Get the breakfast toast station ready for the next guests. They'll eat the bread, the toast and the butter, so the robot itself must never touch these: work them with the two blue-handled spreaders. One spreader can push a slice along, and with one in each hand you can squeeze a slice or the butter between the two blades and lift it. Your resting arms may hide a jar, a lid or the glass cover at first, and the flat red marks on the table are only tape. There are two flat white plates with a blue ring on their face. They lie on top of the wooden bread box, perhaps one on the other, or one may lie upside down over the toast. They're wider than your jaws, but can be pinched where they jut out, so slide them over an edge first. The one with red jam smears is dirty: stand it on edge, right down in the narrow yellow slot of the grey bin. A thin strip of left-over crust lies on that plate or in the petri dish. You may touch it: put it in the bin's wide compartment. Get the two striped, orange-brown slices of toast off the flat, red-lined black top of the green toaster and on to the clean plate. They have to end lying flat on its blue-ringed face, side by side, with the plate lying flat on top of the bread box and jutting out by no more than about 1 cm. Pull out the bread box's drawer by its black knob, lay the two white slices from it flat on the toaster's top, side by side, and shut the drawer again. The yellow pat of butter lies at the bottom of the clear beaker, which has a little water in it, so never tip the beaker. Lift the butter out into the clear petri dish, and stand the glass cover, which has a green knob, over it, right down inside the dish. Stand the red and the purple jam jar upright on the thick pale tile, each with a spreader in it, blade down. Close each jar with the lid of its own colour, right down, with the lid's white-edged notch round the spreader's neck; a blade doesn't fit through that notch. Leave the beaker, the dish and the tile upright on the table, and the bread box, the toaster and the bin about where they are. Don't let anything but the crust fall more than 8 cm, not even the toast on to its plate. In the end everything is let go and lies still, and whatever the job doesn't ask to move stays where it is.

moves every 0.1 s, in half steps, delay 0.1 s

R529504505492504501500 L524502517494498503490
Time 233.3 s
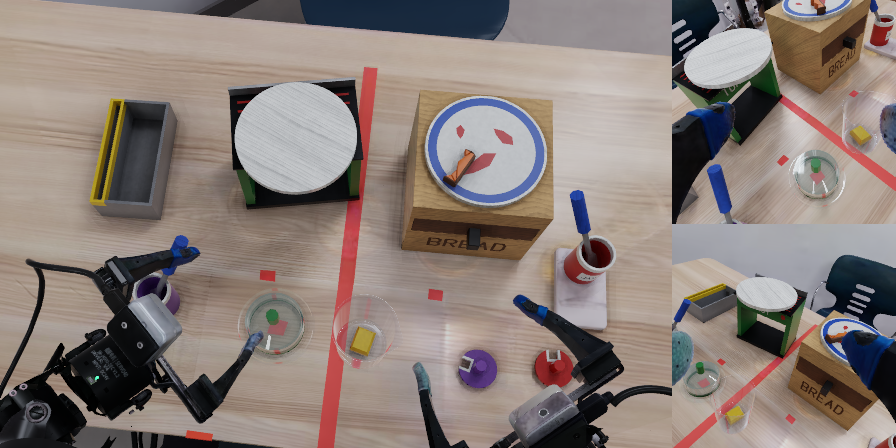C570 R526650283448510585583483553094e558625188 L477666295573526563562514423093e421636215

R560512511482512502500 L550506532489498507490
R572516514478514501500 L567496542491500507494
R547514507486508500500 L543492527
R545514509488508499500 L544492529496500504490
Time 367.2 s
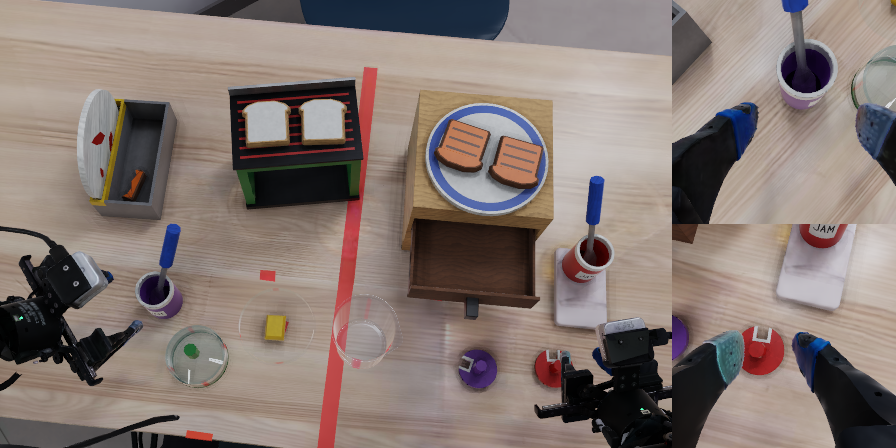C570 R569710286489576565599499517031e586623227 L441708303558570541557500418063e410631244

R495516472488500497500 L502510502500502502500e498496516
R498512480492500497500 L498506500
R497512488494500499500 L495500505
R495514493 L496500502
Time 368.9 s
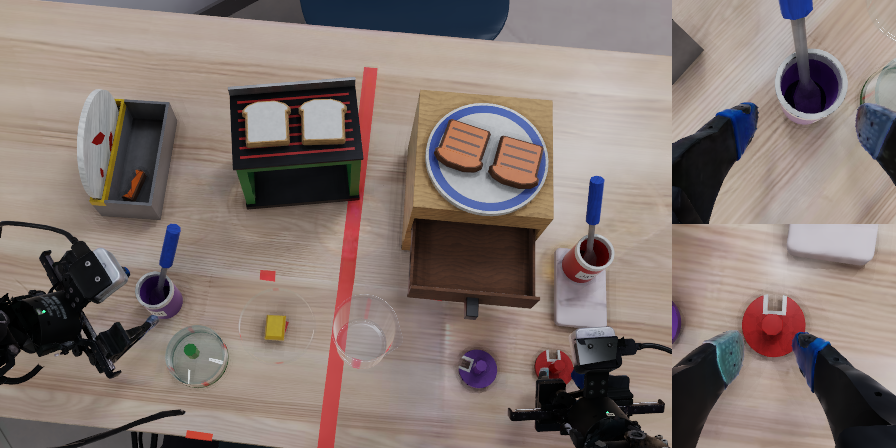C570 R566720284497582557600500505031e582631228 L444713306558571541556501417063e412635248

R501514512 L515518510
R505506507500502498483 L513516507
R501502506500500500483 L513514505e506504517
R500500502500500500476 L508510501498500500481e502498516
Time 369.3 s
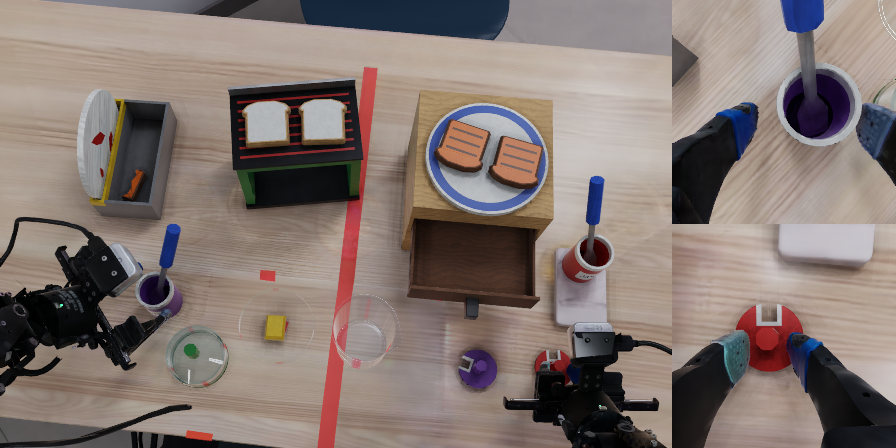C570 R567722286500582558600499501019e580634228 L447716308558571540557501418063e415638250

R500500502500500500485 L502504500500502500481
R500500500500500500488 L500500500500500500467
R500498502500500500488 L500500500500500500476
R500500500500500500488 L502500500500500500460
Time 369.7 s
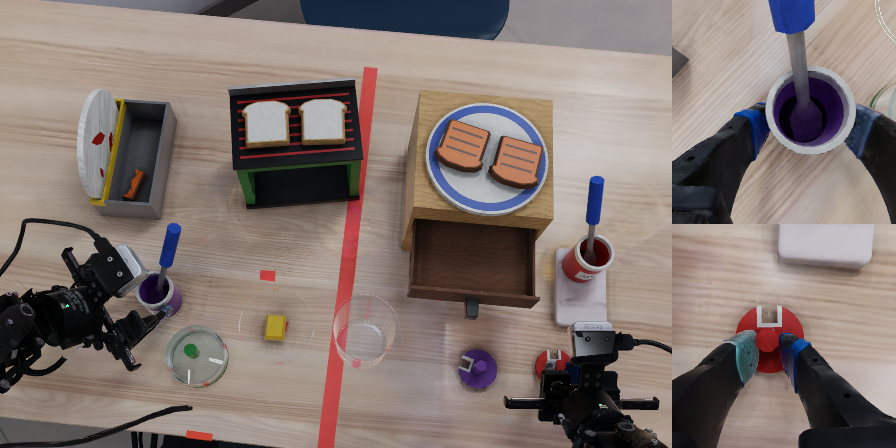C570 R567722286500582558600499501012e580634228 L448717308559571540556500417045e415638252

L502500500500500500460
R500482500 L500500500500502502460
R500462502
R506442517504496500490
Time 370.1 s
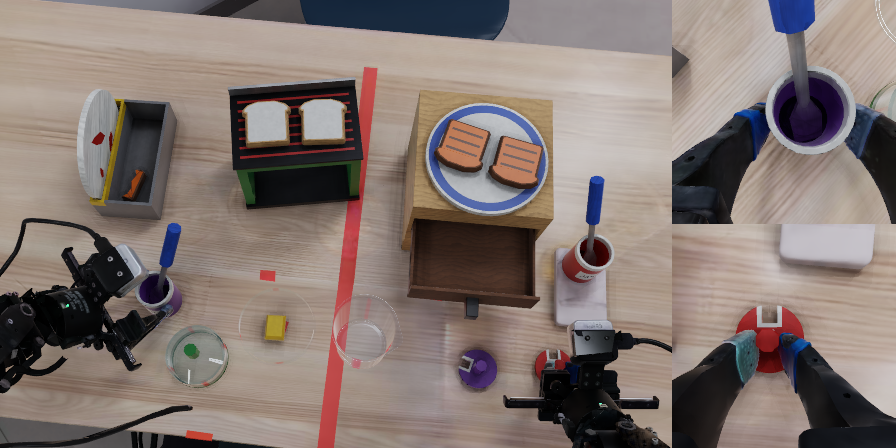C570 R567719287500582558600499501012e582632228 L448717308559571540556500417045e415638252

R509436527504494500490 Le495490511
R507456521504496500490 Le495490513
R508458531506490497490e508482497 L500496500
R511452539504486496490 L500492500
